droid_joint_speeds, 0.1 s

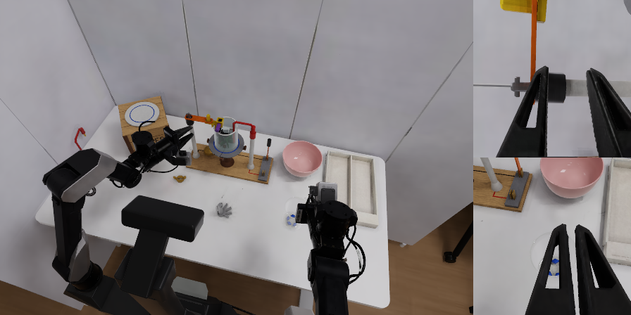R joints 2 61 -48 10 6 -3, 273 -303 279, 90 14 -42, 15 -99 0, 6. L joints -23 114 -49 -62 -6 86, 466 114 211, 87 -49 -7, -11 -4 -99, 30. Camera -138 -195 965, 57 14 -81, 24 -97 0

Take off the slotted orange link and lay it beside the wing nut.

[0.00, 0.00, 0.00, 0.00, 0.00, 0.00, 0.95, 0.03, 0.01, -0.02, -0.02, -0.03, 0.02, 0.69]
